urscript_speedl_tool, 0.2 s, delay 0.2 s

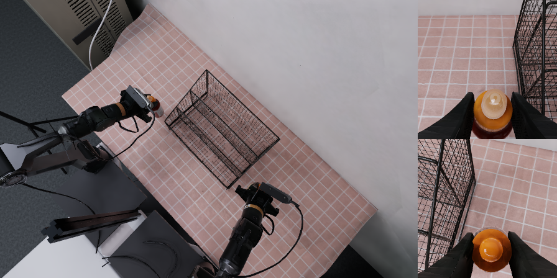R 170 866 36, 33 79 51, 85 -1 -53, 30. L -211 877 352, 56 64 53, 68 0 -73, 31. Camera 1066, 0 97 23, 100 0 0

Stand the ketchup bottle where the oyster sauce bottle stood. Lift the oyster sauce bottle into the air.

speedl(in_tool([-0.034, 0.050, -0.038, -0.05, 0.02, 0.07]), a=5) # right
rq_move(214) # right
speedl(in_tool([-0.067, 0.109, -0.071, -0.33, -0.01, 0.28]), a=5) # left
rq_move(212) # left
